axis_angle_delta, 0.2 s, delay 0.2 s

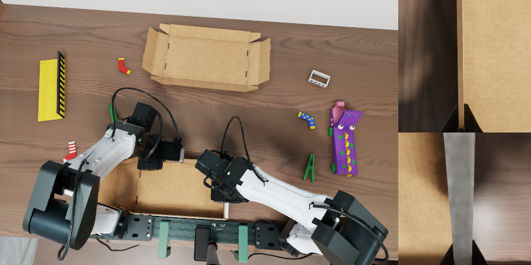R 111 -62 44, -7 0 -100, 0 -100 0, 8. L 205 139 35, -3 -34 -94, -100 0 3, 3. Camera 10 23 925, 31 1 -95, 6 -100 1

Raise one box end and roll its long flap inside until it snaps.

right position: 1.2 0.3 0.2; rotation: -0.18 -0.92 0.35 3.5; gripper: 0.0
left position: -0.5 0.1 -0.3; rotation: 0.52 0.85 0.00 1.1; gripper: 3.6
